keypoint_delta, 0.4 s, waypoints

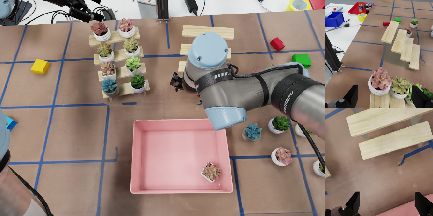R 66 649 342, -4 98 20, 91 12 -40, 84. L -223 494 584, 76 64 15, 19 0 -98, 80. Camera 802, -4 91 41, 100 4 0

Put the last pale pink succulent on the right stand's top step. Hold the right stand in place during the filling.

R636521468583513527498492420 L500500500
